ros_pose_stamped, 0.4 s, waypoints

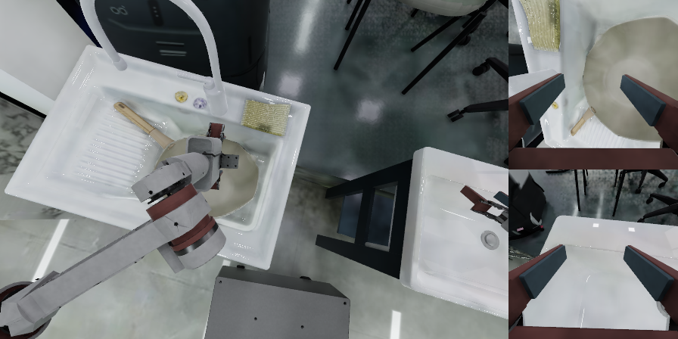R 694 -385 216, 71 1 -70, 1 -100 -1, 78. L 672 284 231, 38 2 -93, -92 -5 -38, 78. Base. Camera 534 191 714, 23 1 -97, 16 -99 3
right_pose: {position: {x: 0.6936, y: -0.3853, z: 0.2159}, orientation: {x: -0.922, y: -0.001, z: -0.387, w: 0.007}}
right_gripper: {position: 0.0782}
left_pose: {position: {x: 0.6721, y: 0.2837, z: 0.2311}, orientation: {x: -0.714, y: 0.674, z: -0.133, w: 0.140}}
left_gripper: {position: 0.0776}
base: {forward: 0.0000, left: 0.0000, turn_left: 0.000}

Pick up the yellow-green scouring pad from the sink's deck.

right_pose: {position: {x: 0.6935, y: -0.3851, z: 0.2159}, orientation: {x: -0.922, y: -0.001, z: -0.386, w: 0.008}}
left_pose: {position: {x: 0.6722, y: 0.2838, z: 0.2311}, orientation: {x: -0.713, y: 0.674, z: -0.133, w: 0.141}}
base: {forward: 0.0192, left: 0.0052, turn_left: -0.021}
